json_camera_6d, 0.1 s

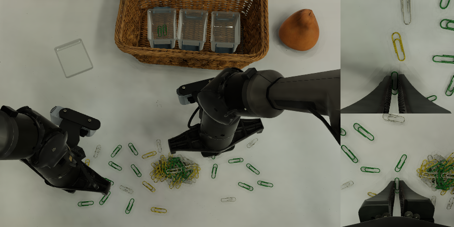R 78 68 754, 1 44 90, -97 22 -10, 6. L -175 125 729, 1 43 90, 92 35 -18, 6. Camera 724, -1 -43 -91
{"right": {"position": [0.078, 0.068, 0.754], "rotation": [0.238, 0.871, -0.430, -0.971, 0.217, -0.097], "gripper": 0.006}, "left": {"position": [-0.175, 0.125, 0.729], "rotation": [0.387, -0.836, 0.389, 0.922, 0.346, -0.175], "gripper": 0.006}}

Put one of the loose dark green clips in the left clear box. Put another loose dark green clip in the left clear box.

{"right": {"position": [0.079, 0.055, 0.735], "rotation": [0.243, 0.869, -0.432, -0.970, 0.225, -0.092], "gripper": 0.000}, "left": {"position": [-0.175, 0.112, 0.710], "rotation": [0.387, -0.835, 0.392, 0.922, 0.346, -0.175], "gripper": 0.000}}
